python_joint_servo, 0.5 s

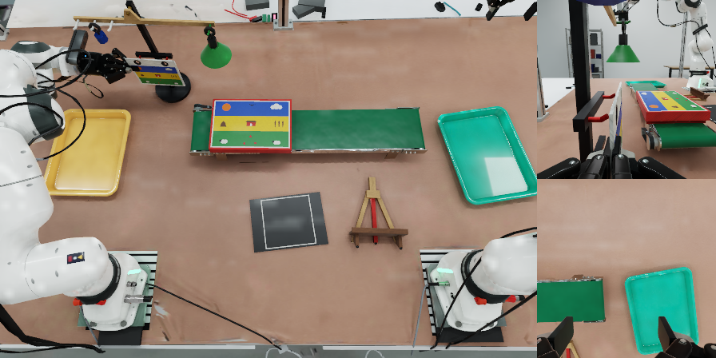R joints -5 7 3 -90 -1 94 1, 587 -542 409, -4 0 -100, -4 -100 0, 88. L joints 13 59 14 -72 -78 69 136, 656 494 176, -7 -99 -9, -100 7 1, 4. Camera -39 29 1042, 32 3 -95, -1 -100 -3
right.servo_j([-0.084, 0.115, 0.057, -1.567, -0.013, 1.642, 0.025])
right.gripper.move(0.088)
left.servo_j([0.223, 1.030, 0.238, -1.262, -1.367, 1.199, 2.382])
left.gripper.move(0.004)

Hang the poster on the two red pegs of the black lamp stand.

left.servo_j([0.230, 1.083, 0.229, -1.175, -1.382, 1.199, 2.347])
left.gripper.move(0.000)
